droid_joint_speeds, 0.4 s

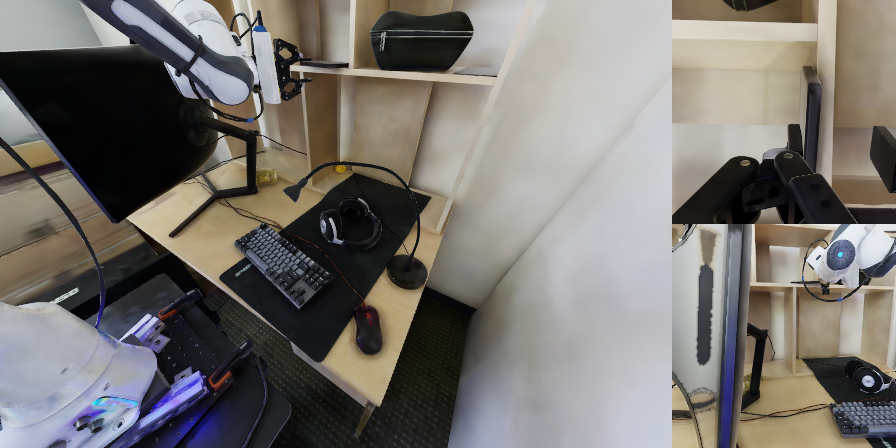R joints -11 5 27 -116 -132 137 46, 740 101 488, 96 -28 -1, -2 -1 -100, 45. Camera 160 -417 554, 62 44 -65, 58 -81 0

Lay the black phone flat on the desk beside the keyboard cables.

[-0.02, 0.00, 0.02, 0.00, 0.00, 0.00, 0.00, 0.49]
